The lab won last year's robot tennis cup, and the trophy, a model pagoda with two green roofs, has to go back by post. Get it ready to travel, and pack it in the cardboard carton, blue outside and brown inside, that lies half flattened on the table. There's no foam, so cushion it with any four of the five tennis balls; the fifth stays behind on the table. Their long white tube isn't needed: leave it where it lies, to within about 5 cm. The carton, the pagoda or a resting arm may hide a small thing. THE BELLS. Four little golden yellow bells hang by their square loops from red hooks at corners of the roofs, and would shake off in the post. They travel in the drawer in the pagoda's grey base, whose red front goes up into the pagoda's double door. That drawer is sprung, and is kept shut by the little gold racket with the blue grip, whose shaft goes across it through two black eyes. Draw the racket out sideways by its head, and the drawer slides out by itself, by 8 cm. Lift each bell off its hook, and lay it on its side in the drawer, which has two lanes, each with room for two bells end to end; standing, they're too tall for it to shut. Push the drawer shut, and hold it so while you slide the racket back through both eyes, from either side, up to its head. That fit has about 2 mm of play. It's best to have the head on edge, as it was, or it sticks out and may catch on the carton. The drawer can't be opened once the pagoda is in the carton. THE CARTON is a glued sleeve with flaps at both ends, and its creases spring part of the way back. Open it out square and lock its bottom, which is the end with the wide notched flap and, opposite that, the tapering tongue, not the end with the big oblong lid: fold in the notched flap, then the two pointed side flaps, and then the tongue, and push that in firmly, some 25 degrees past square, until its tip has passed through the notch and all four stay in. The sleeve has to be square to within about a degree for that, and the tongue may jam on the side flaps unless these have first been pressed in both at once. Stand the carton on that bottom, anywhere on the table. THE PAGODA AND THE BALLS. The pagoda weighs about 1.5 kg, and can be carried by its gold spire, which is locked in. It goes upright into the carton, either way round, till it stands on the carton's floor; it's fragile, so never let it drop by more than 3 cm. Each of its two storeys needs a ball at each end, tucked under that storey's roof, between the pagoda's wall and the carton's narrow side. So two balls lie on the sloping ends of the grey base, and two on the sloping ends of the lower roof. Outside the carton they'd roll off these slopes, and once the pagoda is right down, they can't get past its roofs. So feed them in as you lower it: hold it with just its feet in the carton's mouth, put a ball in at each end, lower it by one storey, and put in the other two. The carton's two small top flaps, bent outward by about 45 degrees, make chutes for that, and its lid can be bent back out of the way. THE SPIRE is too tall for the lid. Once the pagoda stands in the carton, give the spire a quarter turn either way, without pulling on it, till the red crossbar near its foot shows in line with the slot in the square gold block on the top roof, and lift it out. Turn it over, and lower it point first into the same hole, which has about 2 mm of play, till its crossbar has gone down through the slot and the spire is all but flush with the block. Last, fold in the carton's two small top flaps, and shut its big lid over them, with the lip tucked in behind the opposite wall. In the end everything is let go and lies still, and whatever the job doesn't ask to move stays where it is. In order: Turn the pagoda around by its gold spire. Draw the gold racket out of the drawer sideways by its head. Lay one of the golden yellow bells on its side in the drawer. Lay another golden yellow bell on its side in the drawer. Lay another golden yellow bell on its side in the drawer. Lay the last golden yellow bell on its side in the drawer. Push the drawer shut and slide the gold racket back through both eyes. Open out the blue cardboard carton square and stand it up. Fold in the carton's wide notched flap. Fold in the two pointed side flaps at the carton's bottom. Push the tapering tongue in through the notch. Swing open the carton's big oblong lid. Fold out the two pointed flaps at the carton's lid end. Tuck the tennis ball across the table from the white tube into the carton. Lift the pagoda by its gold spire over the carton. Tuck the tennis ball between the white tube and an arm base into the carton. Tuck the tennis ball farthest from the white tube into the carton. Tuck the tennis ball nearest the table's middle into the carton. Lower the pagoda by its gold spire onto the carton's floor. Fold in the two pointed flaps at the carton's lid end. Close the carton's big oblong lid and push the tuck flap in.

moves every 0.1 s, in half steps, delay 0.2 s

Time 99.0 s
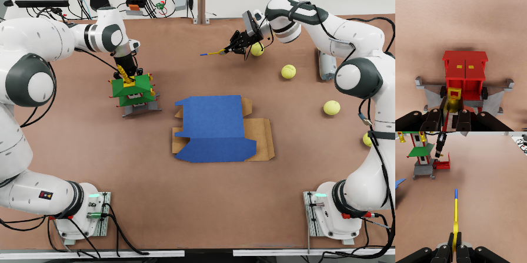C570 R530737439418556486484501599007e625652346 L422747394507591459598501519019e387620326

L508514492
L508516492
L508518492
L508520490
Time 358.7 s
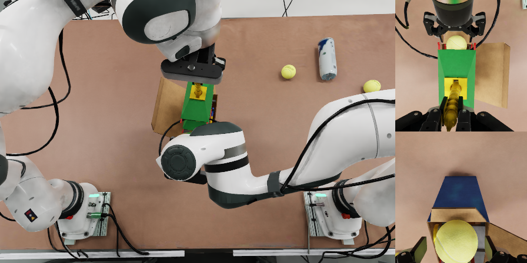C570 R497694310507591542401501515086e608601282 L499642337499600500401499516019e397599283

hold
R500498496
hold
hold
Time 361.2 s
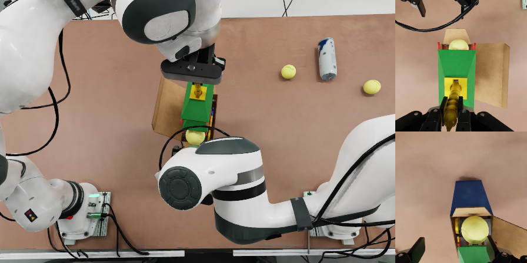C570 R503676296510590541402502520088e614597271 L499642337499600500401499516019e397599283

R592486490490506490500
R596484492490508490500
R600484492490508490500
R610482492488510488500
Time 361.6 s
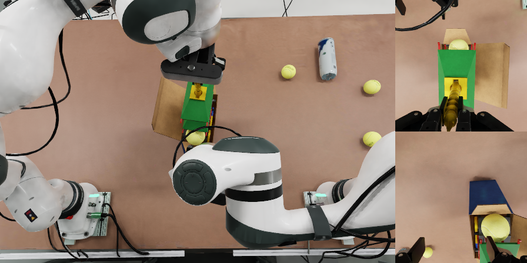C570 R514673295516591538403507524088e621596264 L499642337499600500401499516019e397599283

R590488492488508492500
R592486496486508492500
R594486498484510492500
R604484500482512490500
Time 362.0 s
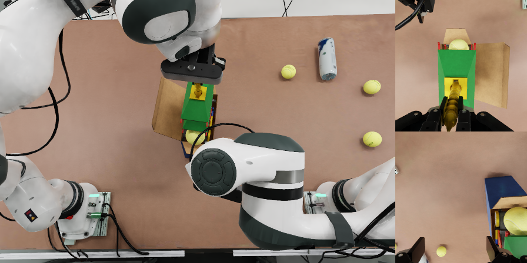C570 R526670295522591534405512529088e628595257 L499642337499600500401499516019e397599283

R584490498484508494500
R582490500484508494500
R586490504482510494500
R596488508480512494500
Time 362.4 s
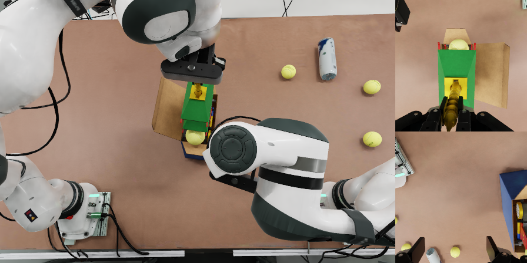C570 R538666298528592529408517534088e634596252 L499642337499600500401499516019e397599283

R576492504482508496500
R574492508480510498500
R576494512478510498500
R584492520476514498500
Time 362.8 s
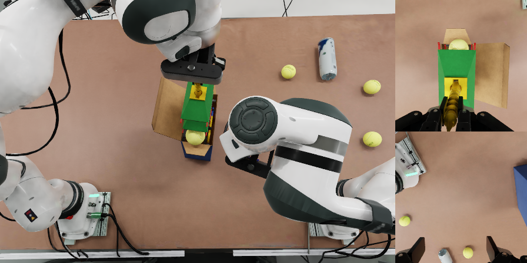C570 R550663302533592523411522540088e639596249 L499642337499600500401499516019e397599283

R566496516480510498500
R564498522480512500500
R562500526478512502500
R570498534476514502500
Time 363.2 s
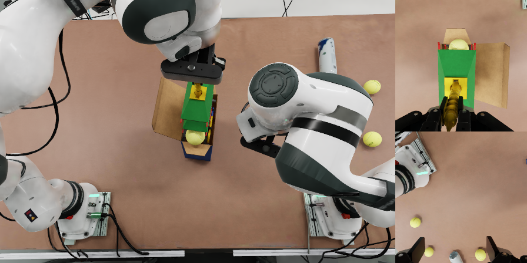C570 R560661308536592515414526545088e642597248 L499642337499600500401499516019e397599283

R556500526478512502500
R554502530478512504500
R552504534478512506500
R556504542478514506500
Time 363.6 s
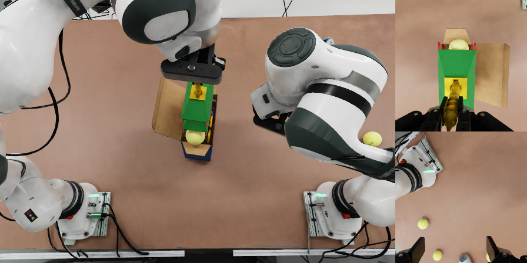C570 R570659316537593506418530550088e643596248 L499642337499600500401499516019e397599283

R546506530480512506500
R544510536480512506500
R542512540478514506500
R546516550478514508500
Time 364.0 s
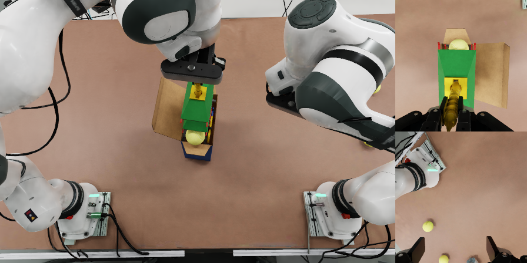C570 R578658324536593498422531554088e643596250 L499642337499600500401499516019e397599283

R534516542480512506500
R532518548480512508500
R530520552480512508500
R534520562480514510500
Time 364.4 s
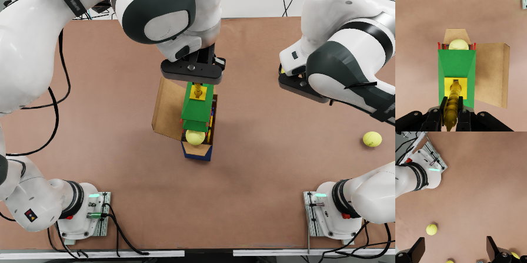C570 R587660332533594489426533559088e642596252 L499642337499600500401499516019e397599283

R522514554484512510500
R524518558484512512500
R526522560486512514500
R534528566486514516500
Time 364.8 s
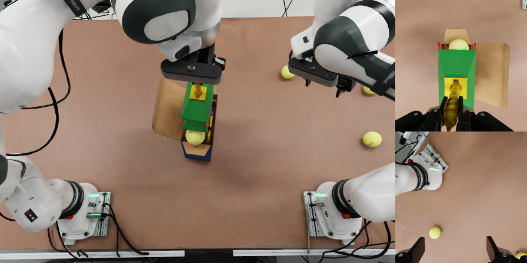C570 R594662340530593481431535563088e641595256 L499642337499600500401499516019e397599283

R524524554486512514500
R526528552486512514500
R528534550488514516500
R534540554488516518500
